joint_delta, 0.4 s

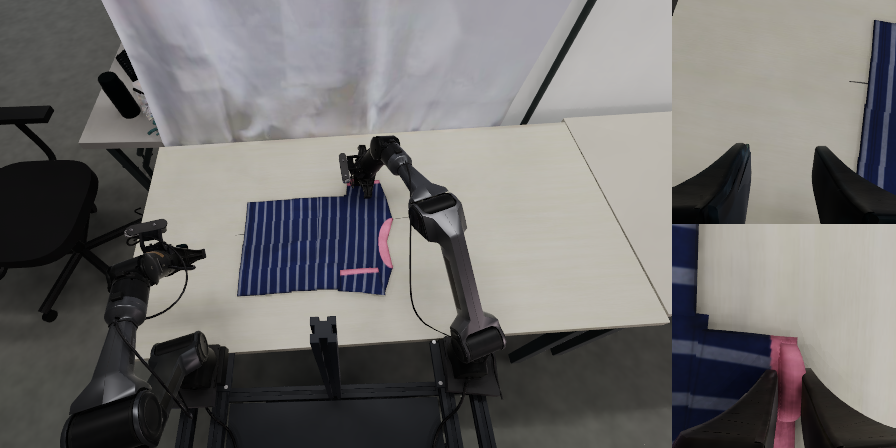R joints 19 144 -123 14 55 -84, 529 -91 19, 24 29 -93, 96 5 27, 12. L joints 16 52 -27 -5 36 9, 219 352 173, 57 9 -82, 15 -99 0, 37. Camera -175 -18 939, 51 0 -86, -4 -100 -2

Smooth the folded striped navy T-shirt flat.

R511440556471480520488 L500500500500500500501
